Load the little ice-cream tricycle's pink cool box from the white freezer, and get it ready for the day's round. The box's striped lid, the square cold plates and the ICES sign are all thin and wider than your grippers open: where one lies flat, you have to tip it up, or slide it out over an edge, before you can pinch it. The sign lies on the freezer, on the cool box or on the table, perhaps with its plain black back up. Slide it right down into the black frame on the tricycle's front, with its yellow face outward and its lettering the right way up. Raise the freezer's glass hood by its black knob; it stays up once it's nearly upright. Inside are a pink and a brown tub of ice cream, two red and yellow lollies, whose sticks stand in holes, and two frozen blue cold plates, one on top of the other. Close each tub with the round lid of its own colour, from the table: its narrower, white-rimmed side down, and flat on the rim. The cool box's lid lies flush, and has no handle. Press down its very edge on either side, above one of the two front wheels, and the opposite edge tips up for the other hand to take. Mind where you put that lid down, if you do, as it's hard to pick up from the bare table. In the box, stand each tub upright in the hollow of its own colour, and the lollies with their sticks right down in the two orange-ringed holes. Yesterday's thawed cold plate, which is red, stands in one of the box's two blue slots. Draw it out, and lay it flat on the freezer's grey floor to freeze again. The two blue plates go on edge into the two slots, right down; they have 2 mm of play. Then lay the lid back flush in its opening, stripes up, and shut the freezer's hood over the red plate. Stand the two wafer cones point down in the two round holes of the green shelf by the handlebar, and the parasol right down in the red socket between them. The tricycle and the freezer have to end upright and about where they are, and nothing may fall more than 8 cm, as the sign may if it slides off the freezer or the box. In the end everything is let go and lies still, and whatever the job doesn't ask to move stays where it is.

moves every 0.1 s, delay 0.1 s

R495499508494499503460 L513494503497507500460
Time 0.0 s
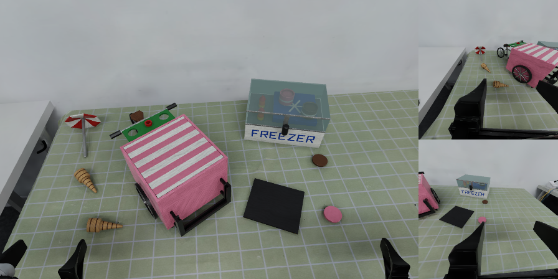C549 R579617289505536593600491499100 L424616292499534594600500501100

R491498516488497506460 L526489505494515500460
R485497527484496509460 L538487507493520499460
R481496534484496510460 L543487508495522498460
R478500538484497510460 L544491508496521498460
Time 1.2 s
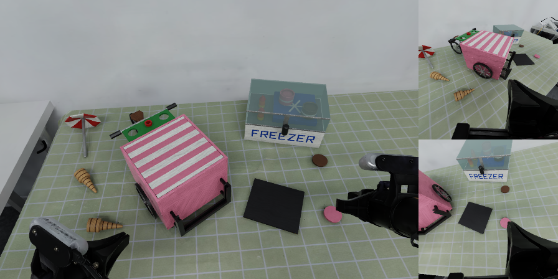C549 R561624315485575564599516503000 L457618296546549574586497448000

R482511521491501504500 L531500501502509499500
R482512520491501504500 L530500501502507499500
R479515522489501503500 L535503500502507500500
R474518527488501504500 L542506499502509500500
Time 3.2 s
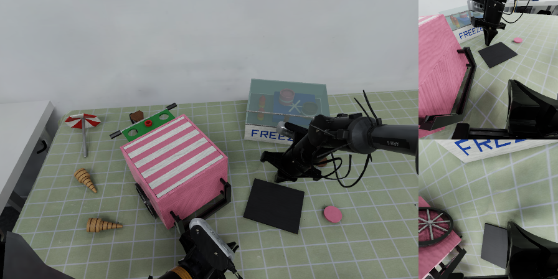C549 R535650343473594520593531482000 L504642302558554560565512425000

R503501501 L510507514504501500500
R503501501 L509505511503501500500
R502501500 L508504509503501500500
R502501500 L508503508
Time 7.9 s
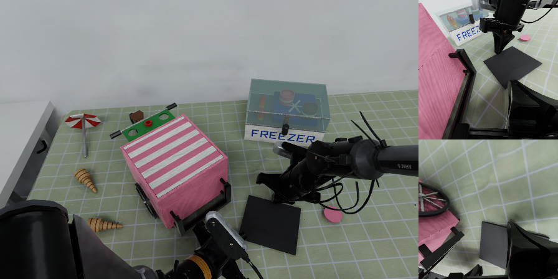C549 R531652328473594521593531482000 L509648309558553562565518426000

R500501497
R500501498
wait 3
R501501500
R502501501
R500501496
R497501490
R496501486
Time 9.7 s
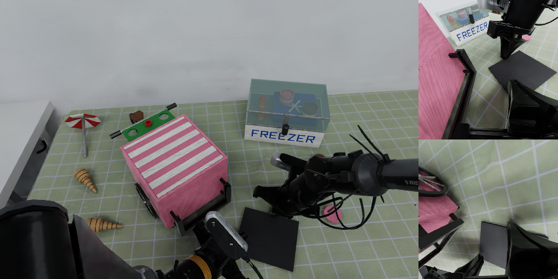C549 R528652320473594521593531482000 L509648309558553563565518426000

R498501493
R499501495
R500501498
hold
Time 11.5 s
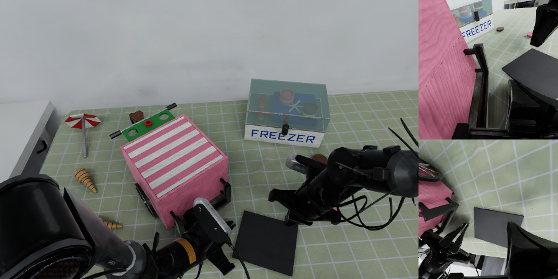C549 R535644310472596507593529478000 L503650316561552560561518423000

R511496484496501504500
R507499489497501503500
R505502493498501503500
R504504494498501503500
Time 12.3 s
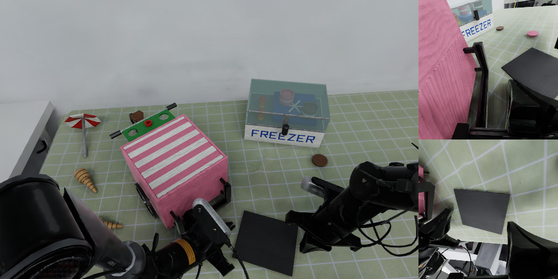C549 R541647297468595495592530475000 L503650316561553559561518422000

R502503501499501502500
R502504501
R502503503
R502502504
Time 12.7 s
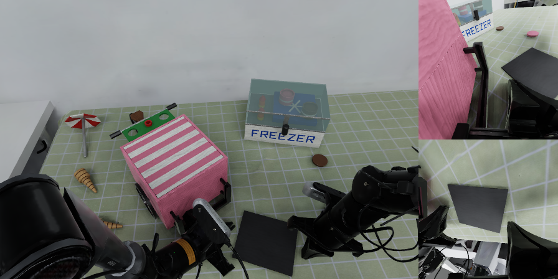C549 R541648294467594492592530474000 L503650316561553559561518422000

R501500507
R501499509
R501499510
R501499510
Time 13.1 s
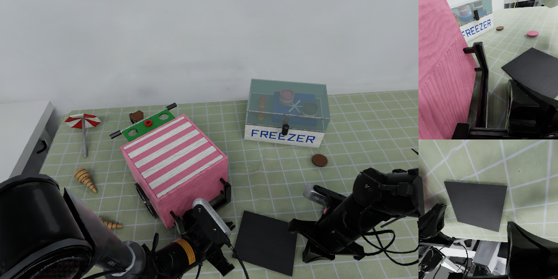C549 R541649294467594492592530474000 L503650316561553559561518422000

R501499510
R500499508
R499498507
R499498506
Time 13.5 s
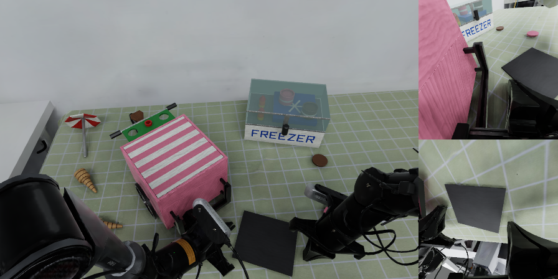C549 R542649295467594493592530474000 L503650316561553559561518422000

R499499504
hold
hold
hold
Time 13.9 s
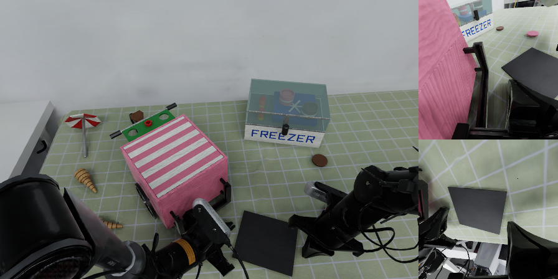C549 R541648296467594494591531474000 L503650316561553559561518422000

hold
R499504502499500500500 L503504498
R498507505 L505508497
R498507505499501500500 L505509497
R497506504 L506508498
R496505502 L507505500
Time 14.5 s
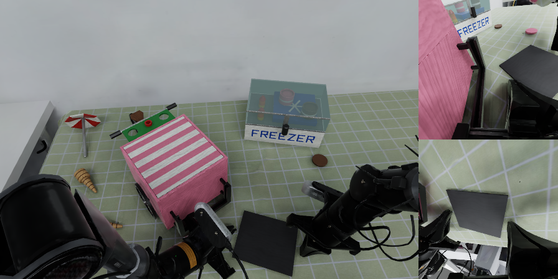C549 R541650297467594493591530472000 L503652315561553559560518422000

R496504501 L507503501
R494502501 L507503500
R492502501 L507504499499499501500
R491502501 L507504498
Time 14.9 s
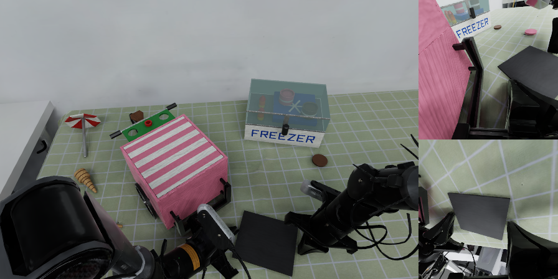C549 R540651298466594494591531472000 L505653314562552559560518422000

R494502499 L505504499
R496502499 L504504498
R496502498 L505504498
R496502498 L505504497
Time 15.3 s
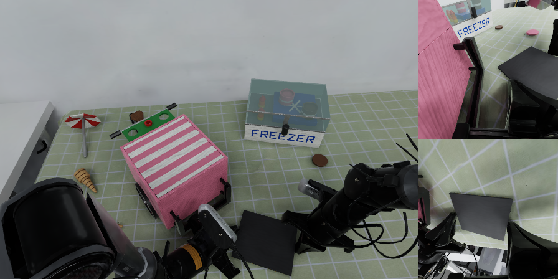C549 R539651299466594494591531471000 L505653315560552561562517423000

R497502498 L505504497
R497502498 L505504497
R496502498 L504503498
R497502498 L504503497
R497502498 L504503496
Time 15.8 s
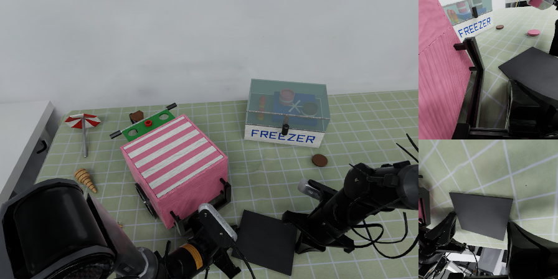C549 R539651299466594494591531471000 L505653315560552561563517424000

R497502498 L504503496
R496499499 L504504496
R496496499 L504503496
R496490499500498502500 L504503496
R495485500501498503500 L504503496
R494478500502498506500 L503503496
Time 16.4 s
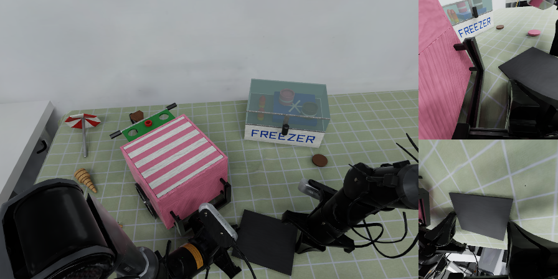C549 R539650299466594494591531471000 L506653315560552561563517424000

R492472501504498509500 L503503496
R490470502504498511500 L503503496
R487470502505499513500 L503503495
R485471503505499515500 L503503495
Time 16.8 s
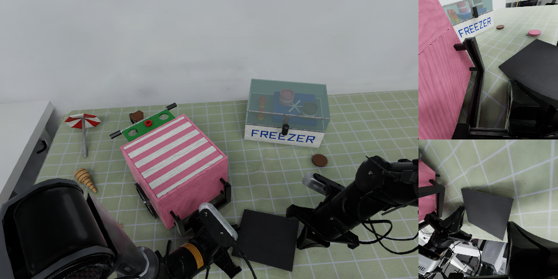C549 R538644299459591496588538473000 L506653315559552561563517424000

R483471503505499516500 L503503495
R481473503506499517500 L503503495499503501500
R479473503506500518500 L503503495499503501500
R477475503506500520500 L504503495500503501500
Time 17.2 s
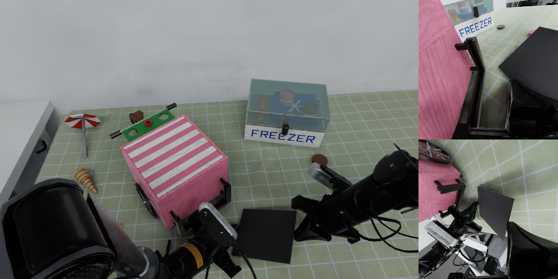C549 R536636301446584501582552476000 L505653316559552562564517425000

R475477503506499520500 L504503494500503502500
R474479502506499521500 L504503494500503502500
R473481502505499522500 L505504493499504501500
R477487499504499518500 L505503493499504501500
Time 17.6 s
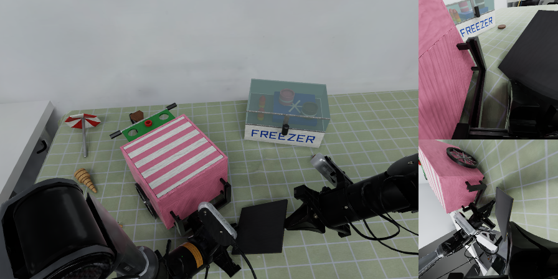C549 R529628304427568510566573481000 L505653316558552562564518425000

R483493497502498513500 L505503493499504501500
R488498496501498510500 L505504493499504501500
R490501495500498509500 L505503493499504501500
R490501494500498508500 L505503493499504501500
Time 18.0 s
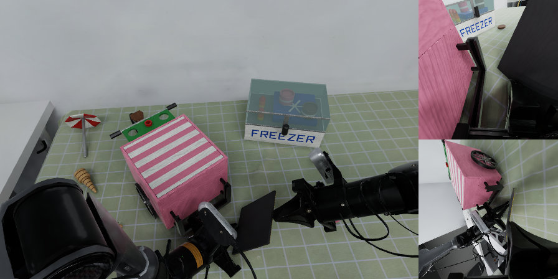C549 R524624306419558512556582486000 L505653316559552562564518425000

R493503493499498506500 L504503494499503501500
R495500493499498504536 L500503497
R495498493499498503536 L496503501
R496497492498498503525 L495503501
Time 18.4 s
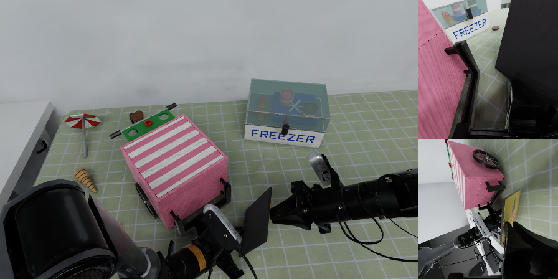C549 R523626306417555513553584486029 L508653314562552559560518422000

R496498492498498503506 L495503501
R496498492498498502500 L496503501
R497498494 L496503501
R498499496 L496503501
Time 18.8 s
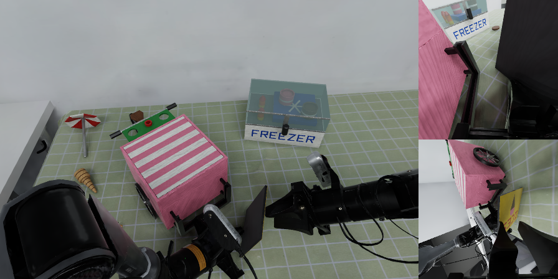C549 R523625305416553512552584486035 L508653314562552559560518422000

R499499497 L496502501
L497502501
L497502500
L497502500
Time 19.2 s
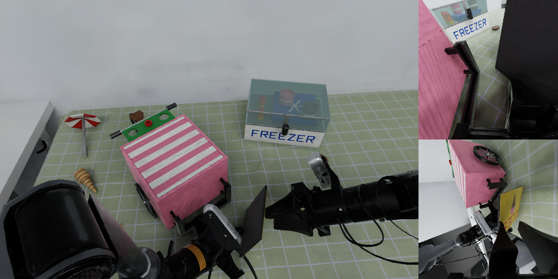C549 R523625305416553511551585485035 L508653314562552559560518422000

L498502500
L498502500
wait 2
R501498500
R502496500
R502495500
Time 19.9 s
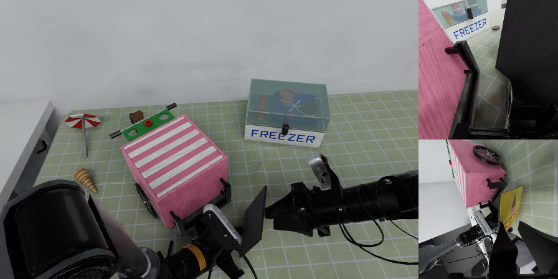C549 R523625304416553511551585485035 L508653314562552559560517422000

R502495500
R502497500
R502498501
R502498502
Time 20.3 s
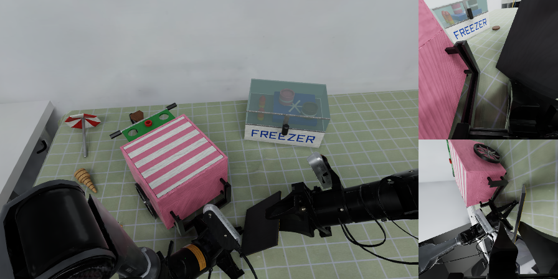C549 R523624304416553510551584485035 L508653314562552559560517422000

R502498502
R502498502
R501499502
R501499502
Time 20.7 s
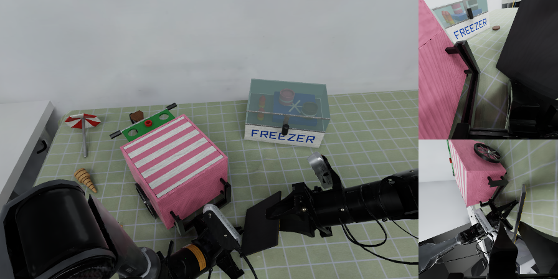C549 R523624303416553510551584485035 L508653314562552559560517422000

R501499502
R501499502
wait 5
R502505499499499494500
R504510498498498488500
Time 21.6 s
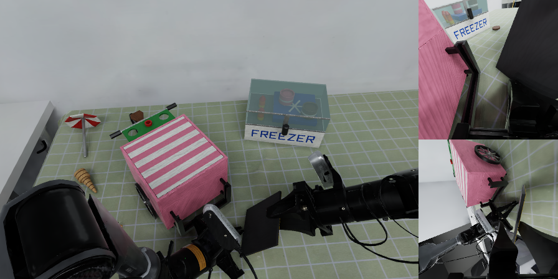C549 R523623304416553510552584485035 L508653314562552559560517422000

R506513499498498484500
R507515499498499484500
R506513500498499486500
R506512500499499487500
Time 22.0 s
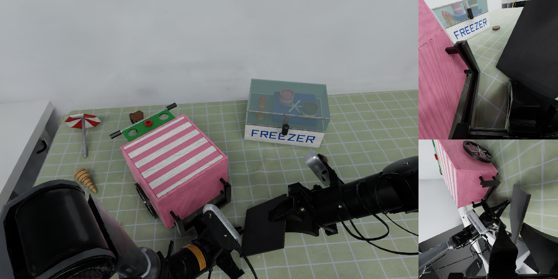C549 R525626303424565506564576484035 L508653314562552559560517422000

R505511501499499487500
R505511501499500488500
R504509502500500491500
R503507502500500493500
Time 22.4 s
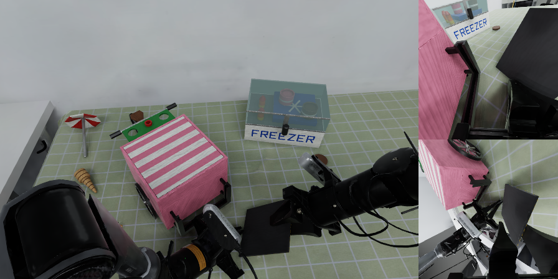C549 R527630303434575503574566484035 L508653314562552559560517422000

R501504502501500496465
R500503502501501497465
R500503502501501498480
R500502503
